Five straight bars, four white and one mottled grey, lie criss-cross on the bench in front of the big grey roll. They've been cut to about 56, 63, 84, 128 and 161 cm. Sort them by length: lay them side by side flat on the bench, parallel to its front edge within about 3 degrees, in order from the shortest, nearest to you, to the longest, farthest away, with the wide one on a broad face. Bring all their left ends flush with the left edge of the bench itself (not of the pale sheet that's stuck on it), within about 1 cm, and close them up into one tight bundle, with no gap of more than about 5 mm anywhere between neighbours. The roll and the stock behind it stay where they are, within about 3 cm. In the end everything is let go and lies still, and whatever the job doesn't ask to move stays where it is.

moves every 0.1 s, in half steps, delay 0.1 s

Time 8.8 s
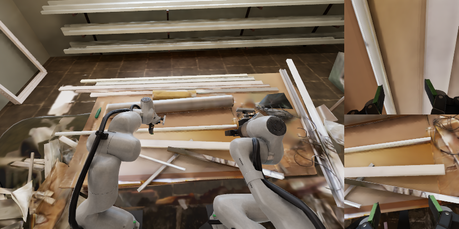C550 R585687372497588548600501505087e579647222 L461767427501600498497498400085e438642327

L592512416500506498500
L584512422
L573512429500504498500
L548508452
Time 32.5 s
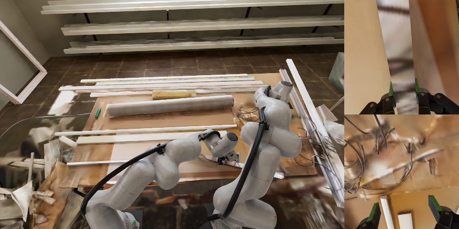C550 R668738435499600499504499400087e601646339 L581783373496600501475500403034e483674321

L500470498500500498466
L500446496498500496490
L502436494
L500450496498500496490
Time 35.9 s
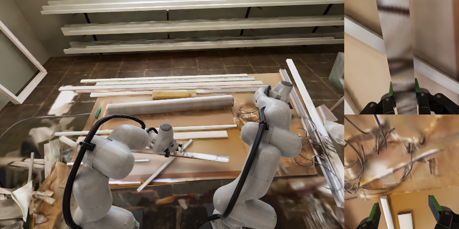C550 R668738435499600499504499400087e601646339 L478775386500600500490500400034e435630312

L383502515500494500490
L383504515
L383504517500496500490
L383504517500494498490
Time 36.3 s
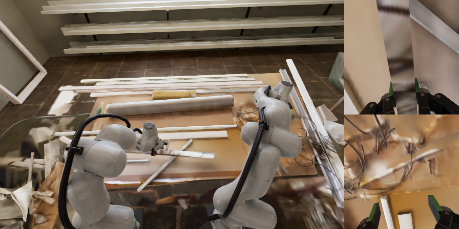C550 R668738435499600499504499400087e601646339 L452776389500600499494499400034e428628311

L381502517
L383502515500496500490
L385504517
L383504517500496500490
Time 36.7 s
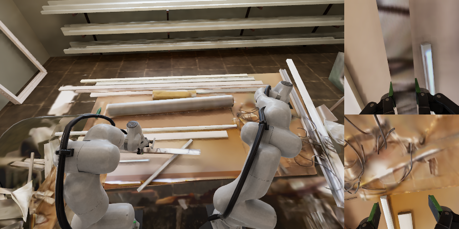C550 R668738435499600499504499400087e601646339 L430776391500600499497499400034e421628311

L383506519500494500490
L383506521500494500490
L385506521
L401506518500496498490
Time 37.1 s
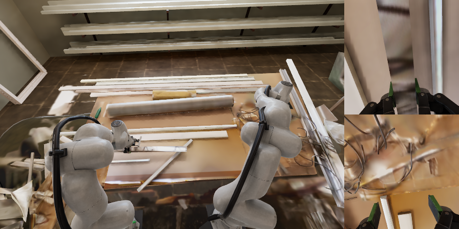C550 R668738435499600499504499400087e601646339 L402777395500600500502500400034e414630313

L417504514
L452502510
L470500507
L488500503
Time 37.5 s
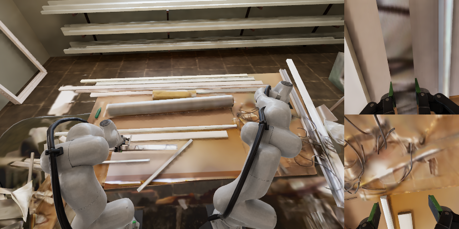C550 R668738435499600499504499400087e601646339 L393778397500600500503500400034e410631314

L496502504
hold
hold
hold
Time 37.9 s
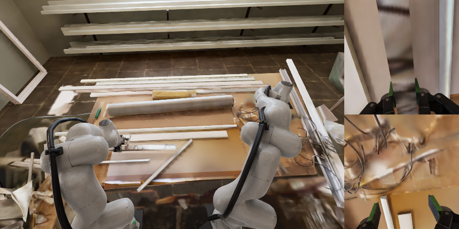C550 R668738435499600499504499400087e601646339 L392778397501600500502500400034e410632315

hold
hold
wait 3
L498510498500498502490
L498520498
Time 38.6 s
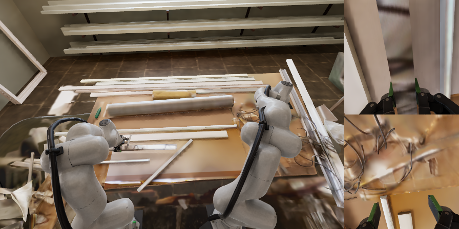C550 R668738435499600499504499400087e601646339 L392779397500600500503500400034e409633316

L498536498
L498544498500498502490
L496536500
L498522504
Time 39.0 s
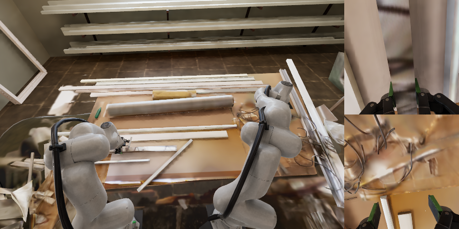C550 R668738435499600499504499400087e601646339 L392787396500600499504499400034e408635320

L498506502
hold
L500500500500500500514
L500498500500500500508
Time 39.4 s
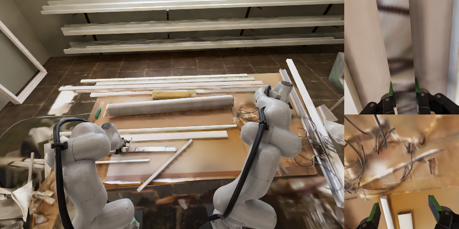C550 R668738435499600499504499400087e601646339 L392787397500600499504499400037e408636321

L500496500500500500508
hold
L500482496
L500466498
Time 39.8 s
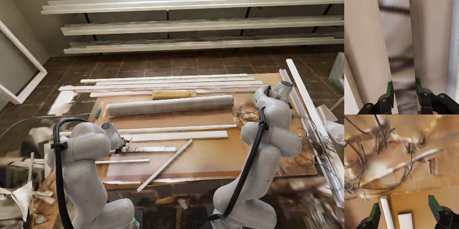C550 R668738435499600499504499400087e601646339 L391786397499600499504499400042e409634319

L506432494
L512414493500498500500
L557438481500488500505
L598474468500478498505
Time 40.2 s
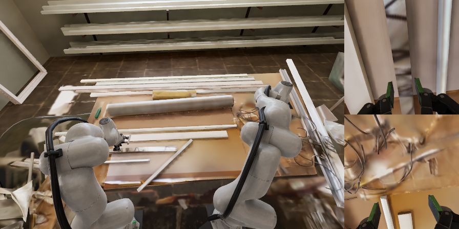C550 R668738435499600499504499400087e601646339 L398771395499600499511500401045e414628310

L630506464500474498500
L626502464502472500500
L622496463500472500500
L628500462500474500500
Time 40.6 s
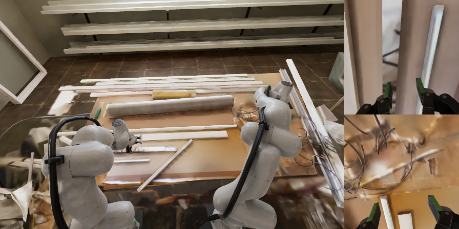C550 R668738435499600499504499400087e601646339 L422771388500600500528500404047e421625305

L626502464500474500500
L624502464500472500500
L624500464500472500500
L624500464500472502500
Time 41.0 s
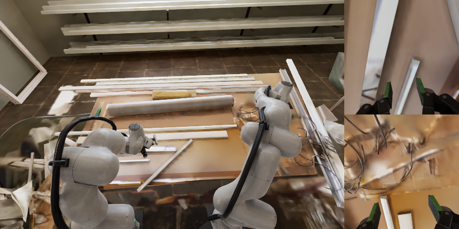C550 R668738435499600499504499400087e601646339 L449771381500600499547499412047e427624301

L626500464500472502500
L624500464500472500500
L615502469500474500500
L605504471500476500500
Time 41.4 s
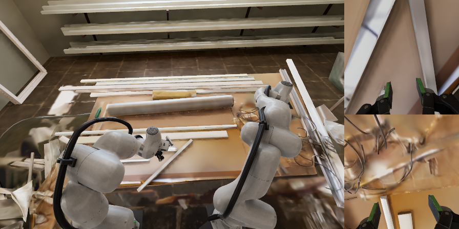C550 R668738435499600499504499400087e601646339 L475770373500600500564500423047e433624300

L573504481500484502500
L545502488500490500500
L512502497
L504502498
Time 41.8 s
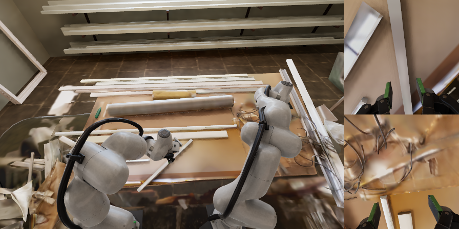C550 R668738435499600499504499400087e601646339 L486771371500600500571500429047e437625302

hold
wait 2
L502518500
L502534500
L502554502
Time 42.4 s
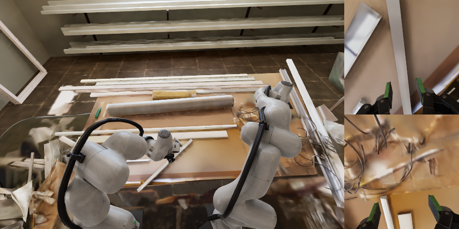C550 R668738435499600499504499400087e601646339 L486774370500600499571499429047e437627304

L502562506
L502552506
L502538504
L500518504
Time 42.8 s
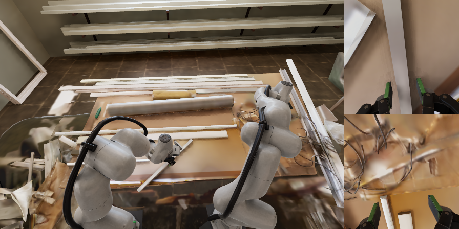C550 R668738435499600499504499400087e601646339 L487785371500600499571499429047e440631313

L500510502
L500506502500502502460
L498504500500502502460
L500502500500500500460
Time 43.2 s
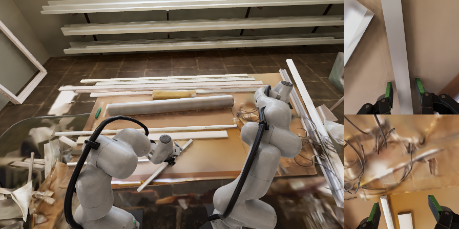C550 R668738435499600499504499400087e601646339 L487786371500600499570500429036e440632314

L498502500500500500464
L498502500500500500473
L498502500500500500476
L498480500500500500476
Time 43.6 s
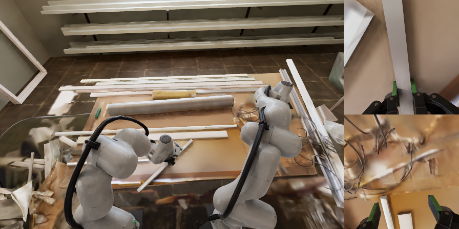C550 R668738435499600499504499400087e601646339 L487786371500600499570500429024e440631312

L496458498500500500476
L486434497
L474426495500504500490
L434456491500512500490
L402484490500518500490
